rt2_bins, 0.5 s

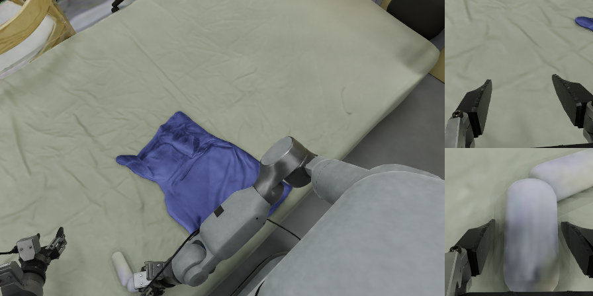R 310 228 17, 31 48 -82, 84 -54 0, 67. L 570 319 170, 67 -31 -67, -43 -90 -1, 60. Camera 118 65 1093, 31 -29 -91, -68 -73 0

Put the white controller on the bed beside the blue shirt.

0 125 124 157 128 128 128 65 128 128 128 128 128 128 101
